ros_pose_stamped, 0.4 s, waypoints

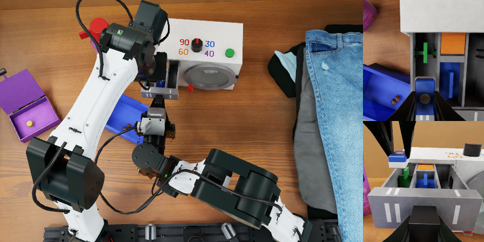R 341 82 139, 99 -11 -1, -11 -99 1, 20. L 400 105 194, 29 -2 -96, -9 -100 0, 16. Camera 28 28 894, 33 -1 -95, -2 -100 0
right_pose: {position: {x: 0.3414, y: 0.0823, z: 0.1389}, orientation: {x: 0.709, y: -0.035, z: 0.703, w: 0.041}}
right_gripper: {position: 0.0199}
left_pose: {position: {x: 0.4004, y: 0.1051, z: 0.1938}, orientation: {x: 0.988, y: -0.046, z: 0.147, w: 0.005}}
left_gripper: {position: 0.0159}

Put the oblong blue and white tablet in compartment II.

right_pose: {position: {x: 0.3414, y: 0.0823, z: 0.1389}, orientation: {x: 0.709, y: -0.034, z: 0.703, w: 0.040}}
right_gripper: {position: 0.0000}
left_pose: {position: {x: 0.3977, y: 0.1053, z: 0.1776}, orientation: {x: 0.989, y: -0.048, z: 0.143, w: 0.004}}
left_gripper: {position: 0.0115}
